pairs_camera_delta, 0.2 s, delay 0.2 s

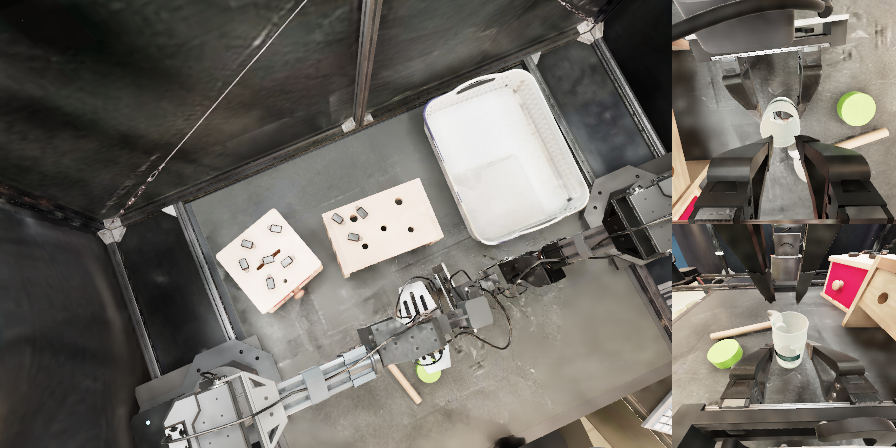R 157 192 1003, -88 44 18, -42 -90 15, 46. L 150 187 925, 10 13 99, 31 94 -15, 18. Camera 1058, 0 -17 -99

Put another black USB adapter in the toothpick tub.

R: position x=+2 y=+0 z=+3 rotation rx=+0.3 ry=+0.9 rz=+0.2 grip=-45 | L: position x=-41 y=-97 z=-46 rotation rx=+1.2 ry=+2.1 rz=+26.6 grip=+13
